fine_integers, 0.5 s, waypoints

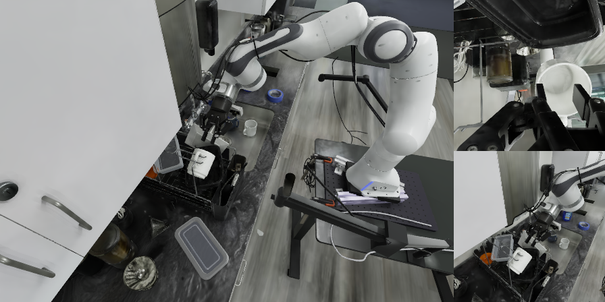R 681 151 458, 15 84 -52, -97 23 9, 35. Camera 479 675 1067, 15 -62 -77, -97 -24 0
68133,15080,45798,-13553,17979,8610,3479

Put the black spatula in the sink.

56668,8695,43066,-13632,18604,6056,3814
